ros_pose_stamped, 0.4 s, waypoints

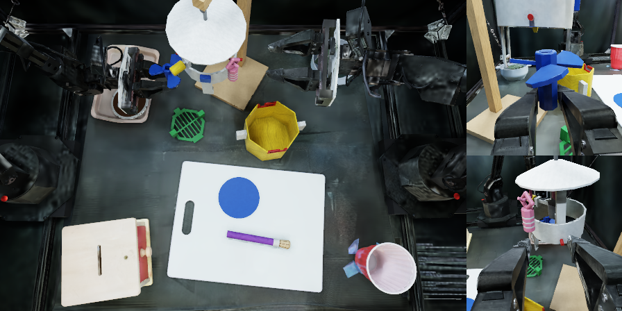R 171 -78 262, 12 99 -7, 99 -12 1, 40. L 203 127 137, -3 -99 15, -100 4 2, 17. Camera -117 2 721, 24 -2 -97, -1 -100 1
right_pose: {position: {x: 0.1709, y: -0.0780, z: 0.2623}, orientation: {x: -0.544, y: -0.487, z: -0.513, w: 0.451}}
right_gripper: {position: 0.0398}
left_pose: {position: {x: 0.2034, y: 0.1270, z: 0.1366}, orientation: {x: 0.458, y: -0.463, z: 0.522, w: 0.551}}
left_gripper: {position: 0.0175}

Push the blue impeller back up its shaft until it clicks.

right_pose: {position: {x: 0.1875, y: -0.0612, z: 0.2684}, orientation: {x: -0.531, y: -0.481, z: -0.518, w: 0.467}}
right_gripper: {position: 0.0404}
left_pose: {position: {x: 0.2034, y: 0.1270, z: 0.1366}, orientation: {x: 0.457, y: -0.463, z: 0.522, w: 0.551}}
left_gripper: {position: 0.0000}
